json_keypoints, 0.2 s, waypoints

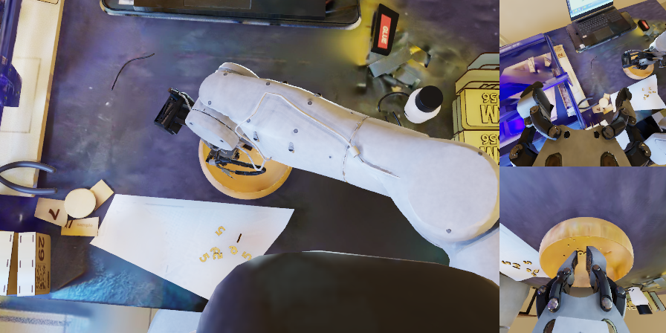R 397 84 28, 0 0 -100, 91 -41 0, 15. L 358 440 311, 77 -32 -56, -40 -92 -2, 120. Camera 176 38 991, 19 2 -98, 8 -100 0
{"right": {"points": [396.8, 83.9, 148.4, 381.6, 91.5, 28.4, 413.2, 77.2, 28.5]}, "left": {"points": [266.1, 478.2, 377.4, 329.9, 375.4, 309.0, 386.3, 503.7, 312.5]}}

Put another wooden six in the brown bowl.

{"right": {"points": [395.4, 83.8, 148.4, 377.3, 93.0, 28.4, 414.7, 76.3, 28.5]}}
